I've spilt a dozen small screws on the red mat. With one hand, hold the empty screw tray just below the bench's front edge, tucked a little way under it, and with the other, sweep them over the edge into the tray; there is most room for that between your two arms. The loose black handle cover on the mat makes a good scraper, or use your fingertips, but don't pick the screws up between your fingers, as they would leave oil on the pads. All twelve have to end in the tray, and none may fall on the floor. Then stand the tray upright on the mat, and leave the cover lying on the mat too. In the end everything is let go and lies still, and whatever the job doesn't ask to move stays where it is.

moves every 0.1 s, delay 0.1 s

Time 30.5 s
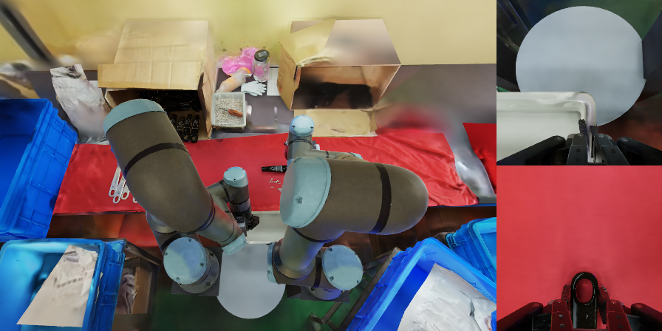C561 R545746379503600505501505400032 L497765317508594466400508499005

R500502500
R500502500
R500502500
R500502500
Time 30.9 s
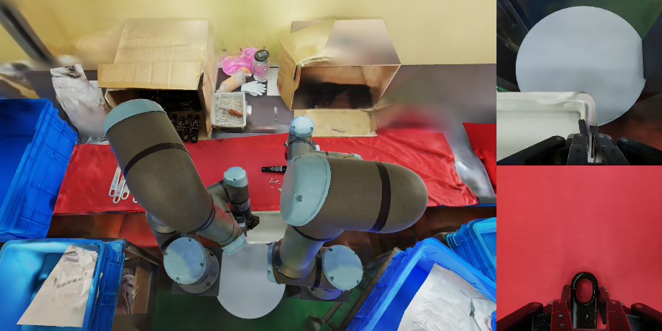C561 R545747379503600505501505400032 L497765317508594466400508499005

R500502499
R500502499
R500502500
R500502500
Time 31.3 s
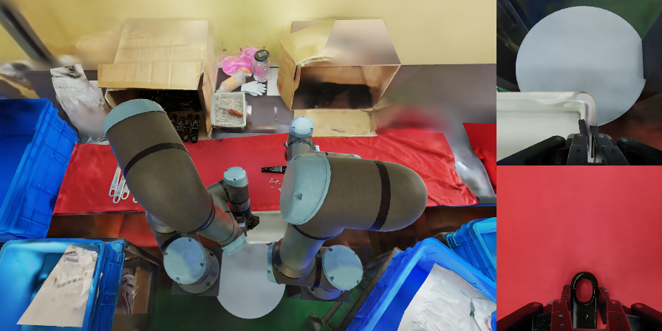C561 R545748379503600505501505400032 L497765317508594466400508499005

hold
R500502500
hold
hold
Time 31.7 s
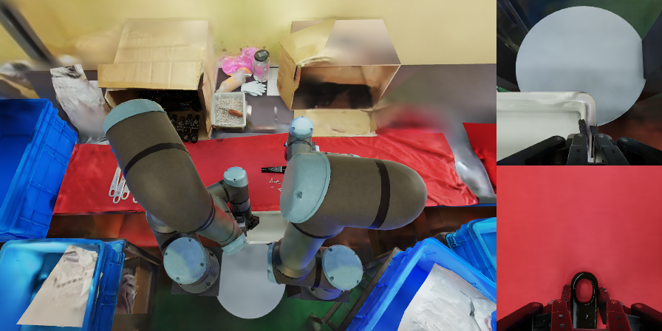C561 R545748379503600505501505400033 L497765317508594466400508499005

R500500500
hold
R500499500
hold
hold
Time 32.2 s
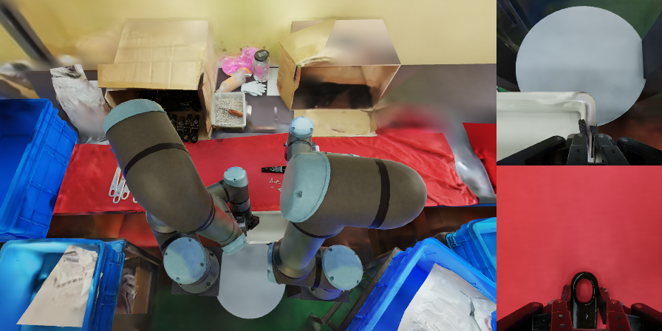C561 R545748379503600505501505400033 L497765317508594466400508499005

R500499498500500499490
R500498495500500497490
R501498490
R501499487
R501499485
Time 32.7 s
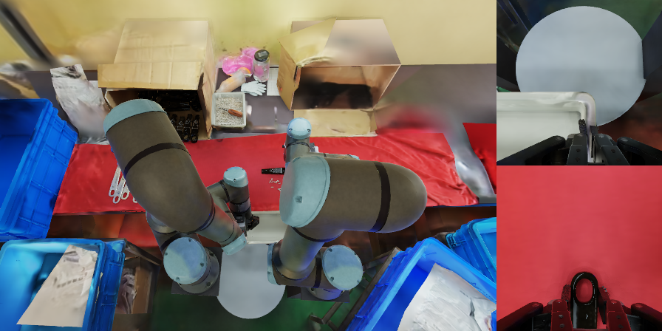C561 R545748377506600505501505400033 L497765317508594466400508499005

R500499485
R501499484
R501500485
R501500485
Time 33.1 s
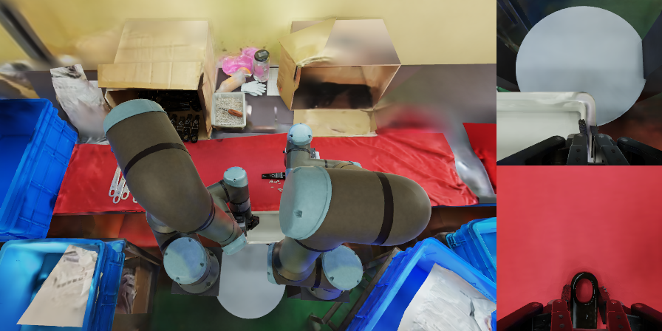C561 R545748371506600505501505400033 L497765317508594466400508499005

R500500485
R500499484
R501499485
R501499485
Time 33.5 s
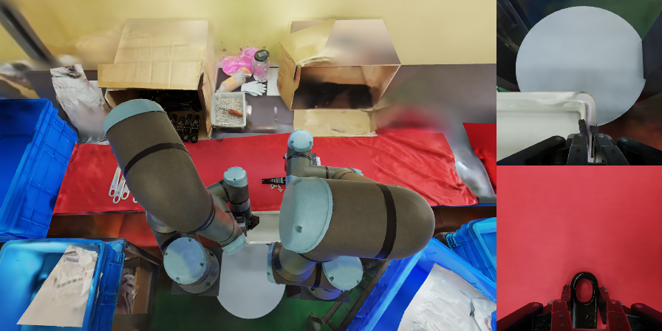C561 R545748365506600505501505400033 L497765317508594466400508499005

R501500485
R500500485
R500500484
R500499484
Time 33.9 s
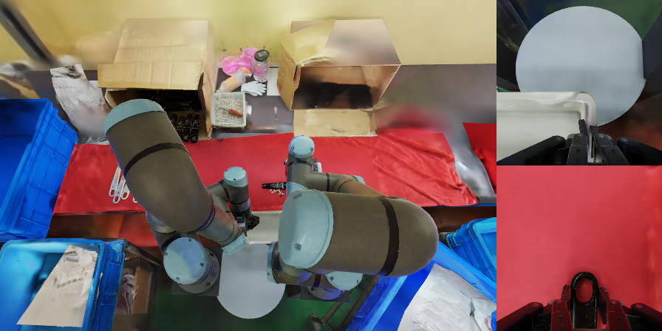C561 R545748360506600505501505400033 L497765317508594466400508499005

R501499484
R501500485
R501500485
R500500485
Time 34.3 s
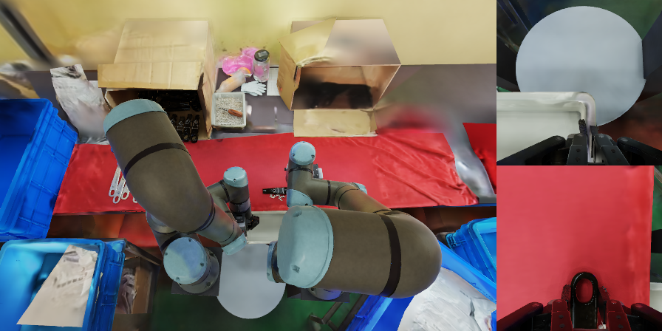C561 R545748354506600505501505400033 L497765317508594466400508499005

R500500484
R500500484
R501500484
R501500485
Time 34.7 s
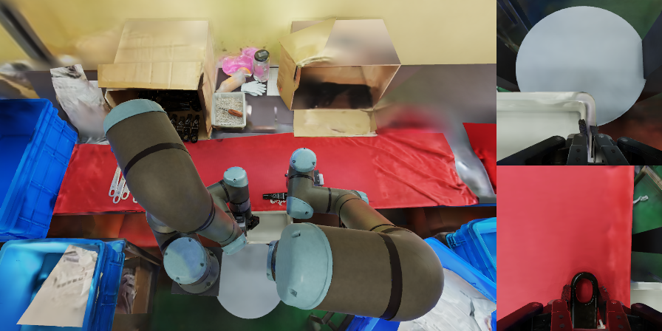C561 R545748348506600505501505400033 L497765317508594466400508499005

R500500484
R500500485
R500499484
R501500485
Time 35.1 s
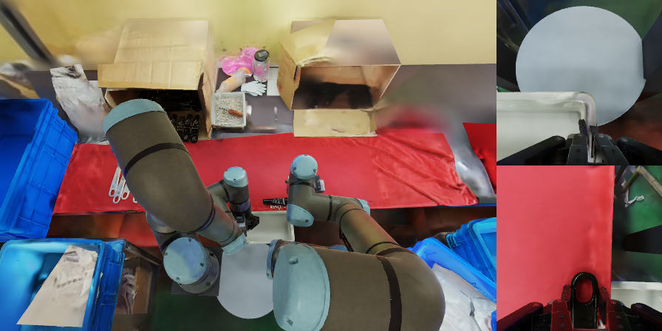C561 R545748343506600505501505400033 L497765317508594466400508499005

R500500484
R501493496
R501485507
R507478521
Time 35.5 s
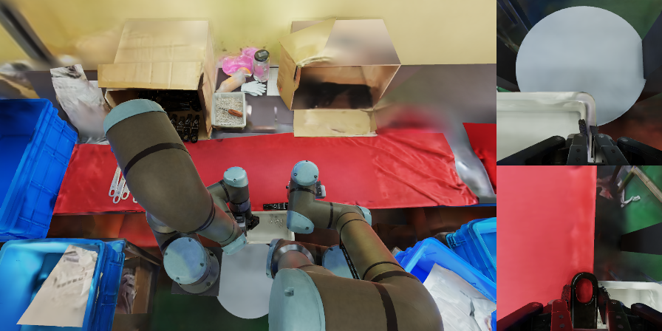C561 R546746339506600505501505400033 L497765317508594466400508499005

R512477526
R513480525
R511484521
R505492511
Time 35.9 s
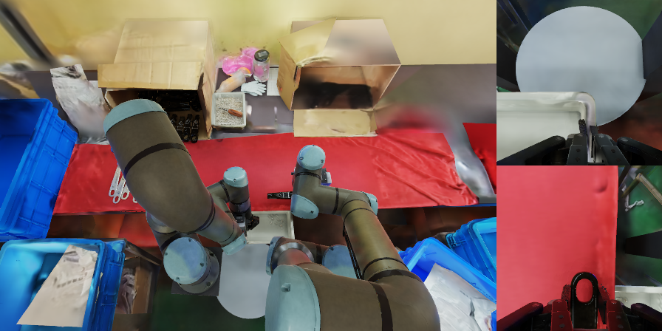C561 R550739347506600505501505400033 L497765317508594466400508499005

R503497505
R500500500
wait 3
R501504503 L499500496498500500495
R502509505 L497499492497500499495
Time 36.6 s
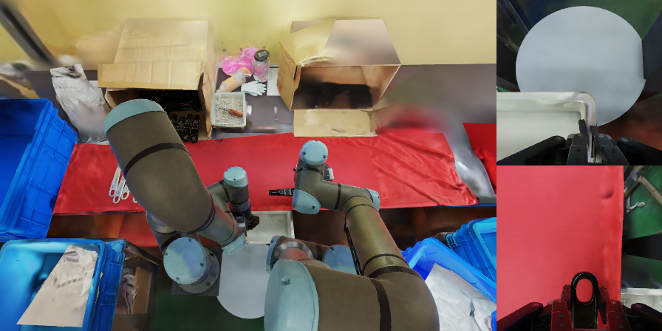C561 R551738349506600505501505400033 L497765317508594466400508499005

R503513506 L495498489496500499495
R503513505 L495498489497500500495
R503513506 L495498489496500500495
R503513506 L495498489496500500495
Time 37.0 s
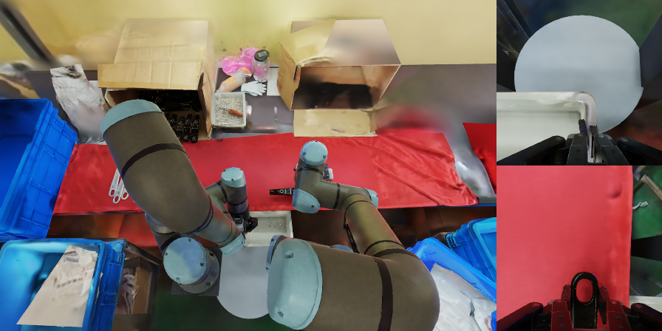C561 R552741351506600505501505400033 L496765314509592462400509498005

R503512504 L495497489496500500495
R502511503 L496497489496500500495
R501509501 L496497489496500500495
R500509500 L496496489496501500495
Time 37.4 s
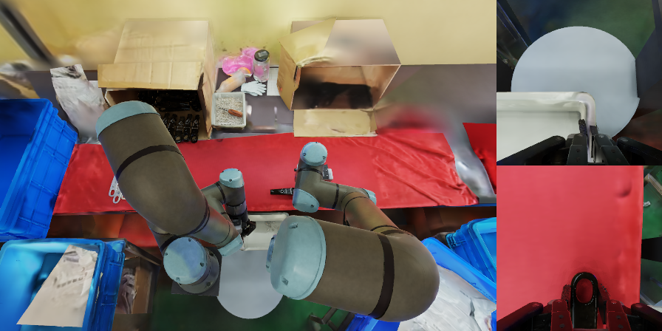C561 R553746353506600505501505400033 L494764310509590458400508498005

R500505499500500500516 L496495489496500500495
R500503500500501500516 L497495489496500499495
R500500500500501500516 L497495490495500499495
R500501500500500500509 L497495490495500500495
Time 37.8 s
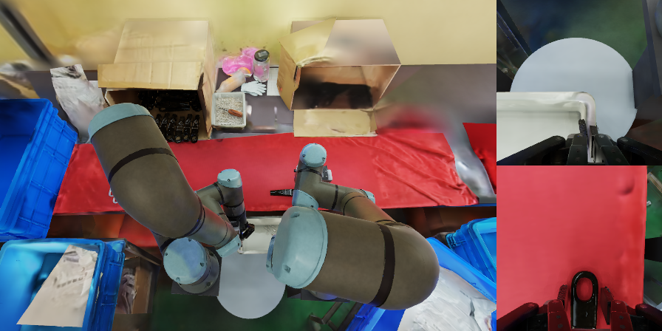C561 R553747353506600505501505400044 L492762306509588453400509498005

R500488500500500500514 L498484494499500500495
R500476500500500500514 L500474498503500500495
R509460505500500500533 L501461502506501500495
R517455509500500500521 L501456502506500500495
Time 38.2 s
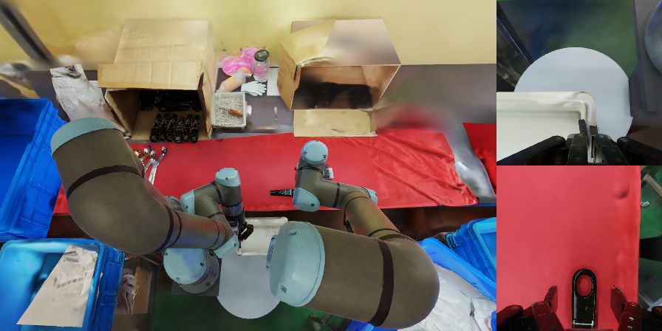C561 R553742353506600505501505400062 L491756304509588452400508498005

R524451512500500500524 L501451505507500500495
R523451511500500500512 L500451507507500500495
R520459510500500500505 L500459508506500500495
R516466509 L501466507504500500495
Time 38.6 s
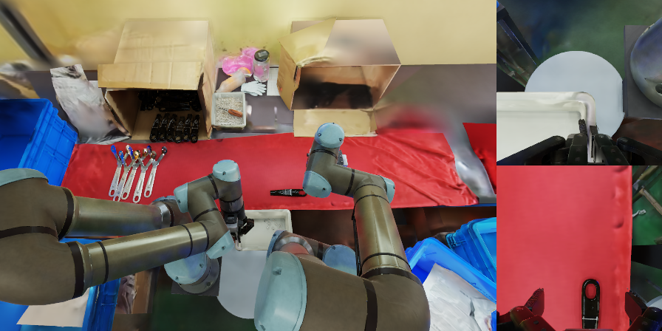C561 R561725357506600504501504400088 L491739306508591460400508498005

R509482505 L501482504
R504492502 L501491502
hold
hold
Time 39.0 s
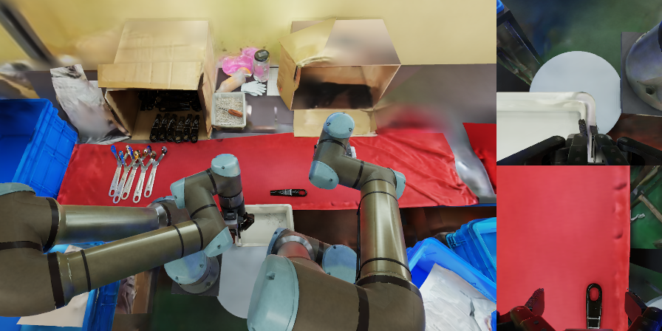C561 R564718358506600505501505400088 L492732307508592462400508498005

L500500503
L499498513501500500495
L497497528503500500495
L493495543503500500495
L486497555503500500495
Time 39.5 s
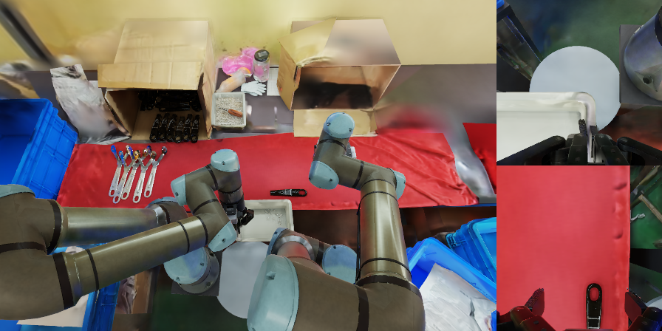C561 R564718358506600505501505400088 L491732314508593464400509499005

L478499562
L469504565
L462507563
L457510558
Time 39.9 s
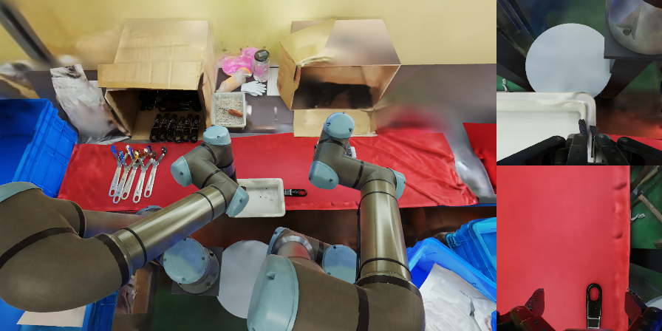C561 R564718358506600505501505400088 L483732336508594466400509499005

L457510548
L463510536
L475507522
L488504510
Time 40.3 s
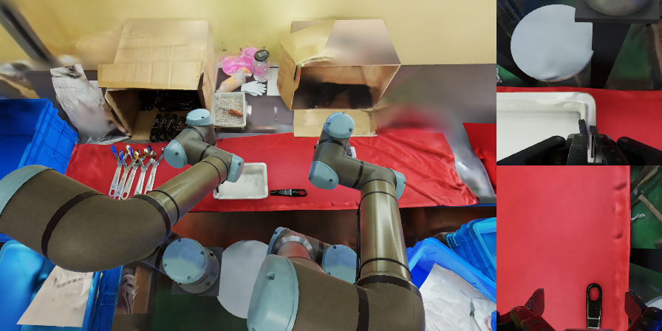C561 R564718358506600505501505400088 L469735353509594466400509499005

L497501503
hold
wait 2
L500504501
L500507500
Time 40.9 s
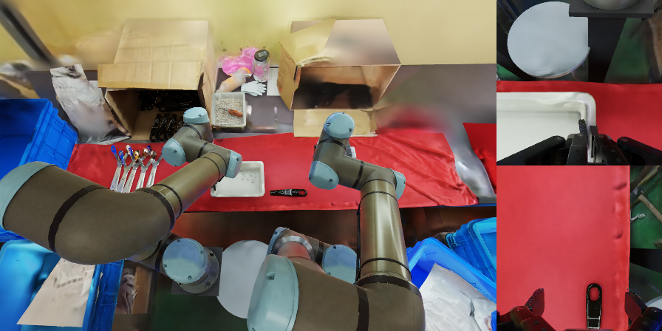C561 R564718358506600505501505400088 L468736354509594466400509499005

L500509500
L499508499
L500507499
L499507499
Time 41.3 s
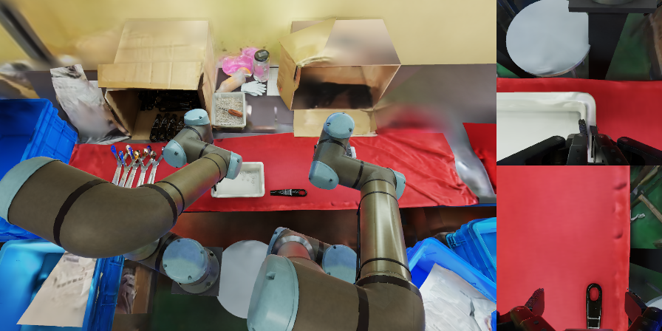C561 R564718358506600505501505400088 L468739355509594466400509499005

L500504499500500500525
L500502499500500500525
L500499498500500500525
L500498499500500500514
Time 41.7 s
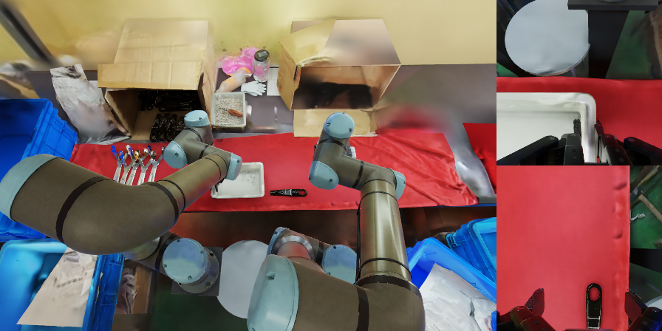C561 R564718358506600505501505400088 L468740355509594466400509499023

L500486499500500500515
L500476499499500500514
L496461500500500500532
L491457499500500500520
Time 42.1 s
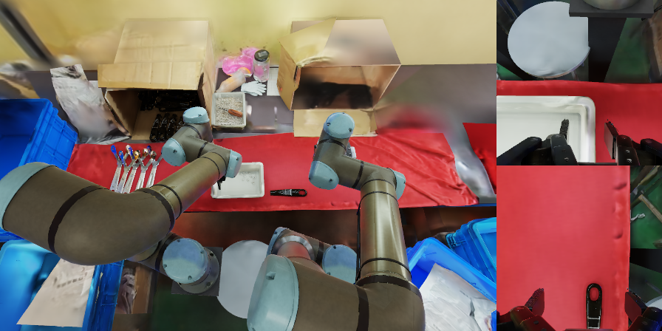C561 R564718358506600505501505400088 L467734354509594466400509499043

L481452499501500500535
L476451499500500500522
L477459499500500500525
L482468499500500500514
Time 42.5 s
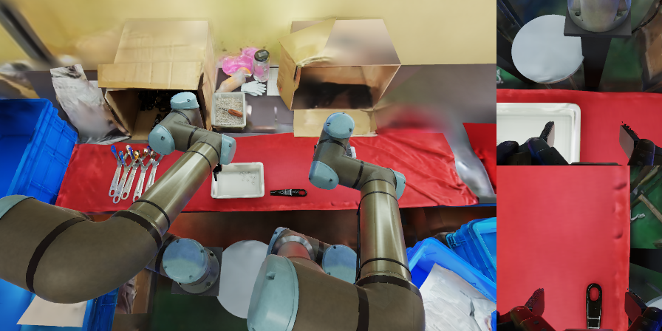C561 R564718358506600505501505400088 L461717354509594466400509499077

L491485499500500500508
L496493500
hold
hold
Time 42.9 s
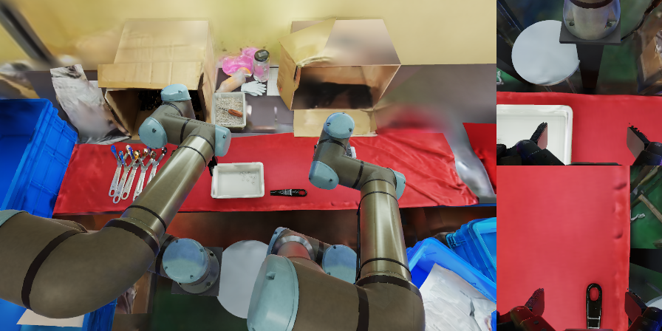C561 R564718358506600505501505400088 L458711354509594466400509499088

hold
hold
hold
hold
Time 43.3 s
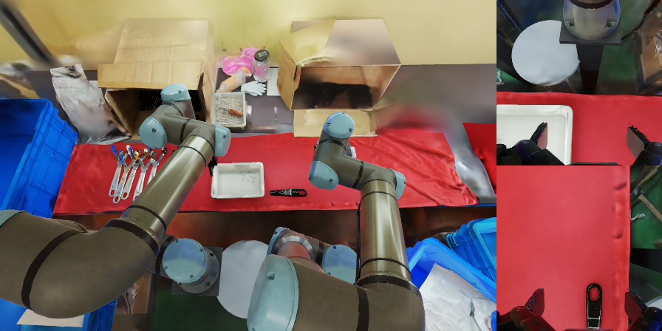C561 R564718358506600505501505400088 L458711354509594466400509499088

hold
hold
hold
hold
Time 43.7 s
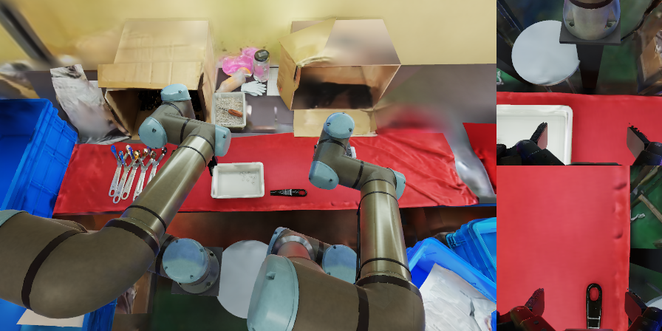C561 R564718358506600505501505400088 L458711354509594466400509499088

hold
hold
hold
hold
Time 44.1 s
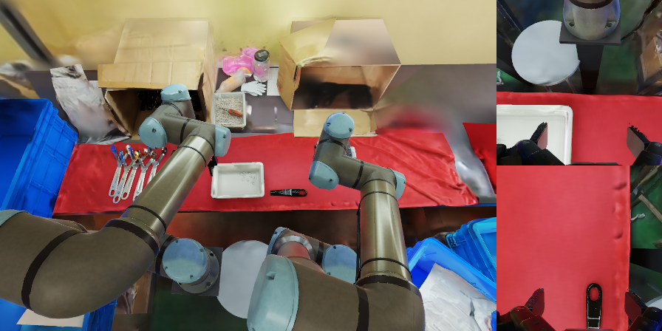C561 R564718358506600505501505400088 L458711354509594466400509499088

done
